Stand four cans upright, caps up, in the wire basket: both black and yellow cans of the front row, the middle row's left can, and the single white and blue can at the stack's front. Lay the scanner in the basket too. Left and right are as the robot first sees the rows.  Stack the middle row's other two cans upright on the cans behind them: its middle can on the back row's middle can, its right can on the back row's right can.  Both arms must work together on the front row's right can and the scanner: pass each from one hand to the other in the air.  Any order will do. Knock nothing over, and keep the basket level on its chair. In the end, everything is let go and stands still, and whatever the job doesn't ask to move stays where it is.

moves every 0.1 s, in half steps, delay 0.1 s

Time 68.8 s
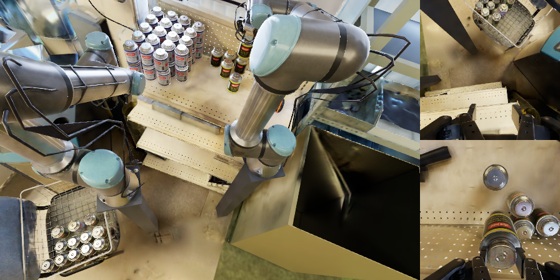C561 R566663481510596527407500536043 L425710402500600499410500544057

R515466544
R509480524
R503490510
hold
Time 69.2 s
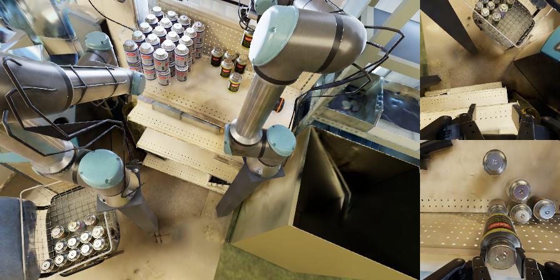C561 R568659487510596527407500536043 L425710402500600499410500544057

R498502494
R498504491
R497506490
R497506490
R498506491
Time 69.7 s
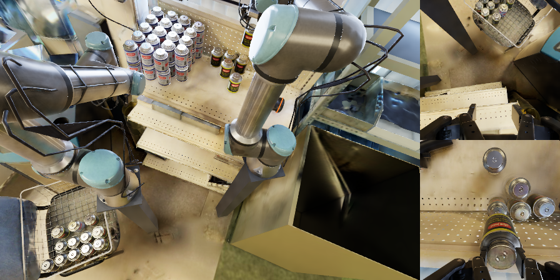C561 R569659487510596527407500536043 L425710402500600499410500544057

R498504494
hold
hold
hold
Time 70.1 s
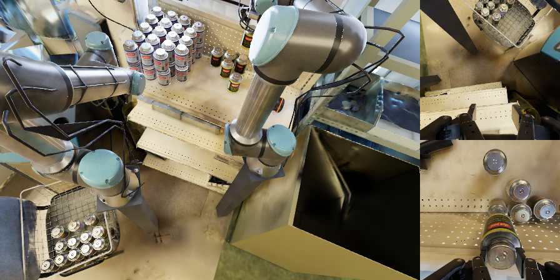C561 R568659486510596527407500536043 L425710402500600499410500544057

hold
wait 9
R500512500
R500524500
R500536500
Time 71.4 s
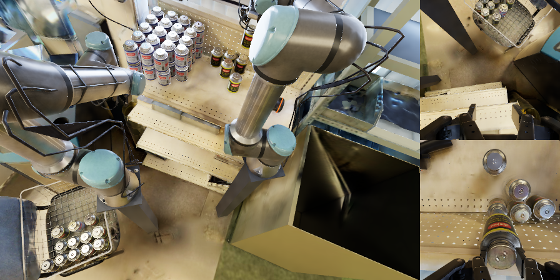C561 R568659487510596527407500536043 L425710402500600499410500544057

R500536497
R500538497
R500542497
R500544497
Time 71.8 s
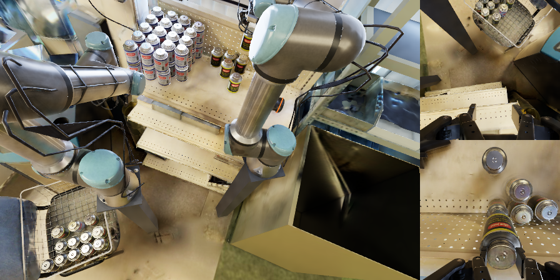C561 R568663487510596527407500536043 L425710402500600499410500544057

R500548497
R500550497
R500552497
R500552500
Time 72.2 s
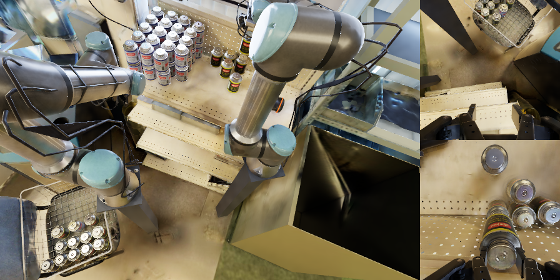C561 R568669486510596527407500536043 L425710402500600499410500544057

R500546500
R500542500
R500538497
R500532497
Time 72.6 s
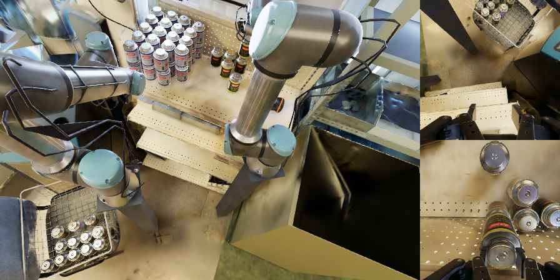C561 R568674487510596527407500536043 L425710402500600499410500544057

R500524497
R500518497
R500512497
R500508497500500500514
